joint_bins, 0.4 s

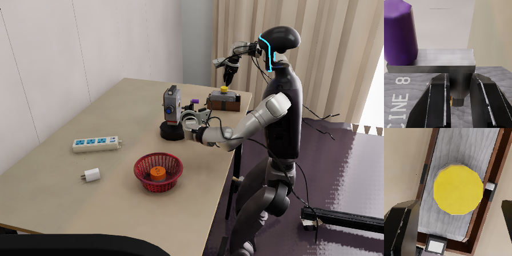R joints -81 -85 67 19 38 65 66, 297 -310 140, 23 12 -97, 45 -89 0, 53. L joints -55 40 -42 31 36 -46 8, 366 18 140, 45 -89 -5, -4 4 -100, 13. Camera -97 1120 756, 32 -80 -51, -93 -37 0

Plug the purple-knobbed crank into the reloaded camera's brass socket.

128 128 128 128 128 128 128 169 127 127 128 129 130 127 130 0
